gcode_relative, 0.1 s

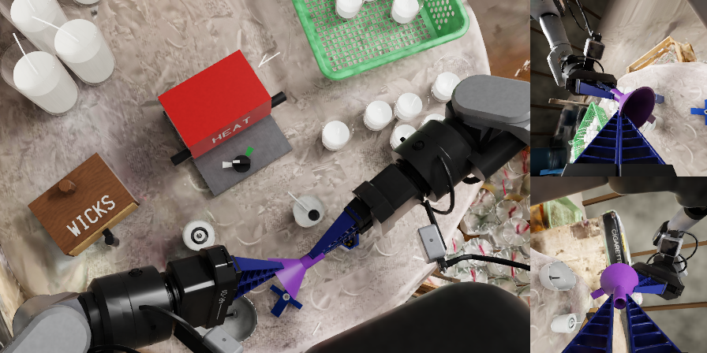R 212 -57 230, -32 94 -10, 14 15 98, 16. L 215 0 248, -17 -90 -41, -44 44 -78, 3. Camera 184 30 1044, 18 -8 -98, -41 -91 0

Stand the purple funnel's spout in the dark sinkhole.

T1 G91 G1 X0.0 Y0.0 Z0.0 A0.0 B0.0 C0.0 S0.4
T2 G91 G1 X-0.5 Y-0.3 Z0.4 A-0.1 B0.0 C-0.2 S0.0
